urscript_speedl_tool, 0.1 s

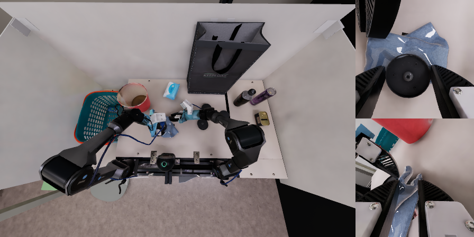R -41 637 199, -90 42 5, 36 67 65, 29. L -105 640 137, 41 91 -2, 14 -8 -99, 72. Camera 690, 0 96 28, 100 0 0

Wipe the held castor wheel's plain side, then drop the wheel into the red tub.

speedl(in_tool([0.000, 0.000, 0.000, 0.00, 0.00, 0.00]), a=5) # right
rq_move(179) # right
speedl(in_tool([0.002, 0.002, 0.001, 0.03, 0.01, 0.03]), a=5) # left
rq_move(106) # left
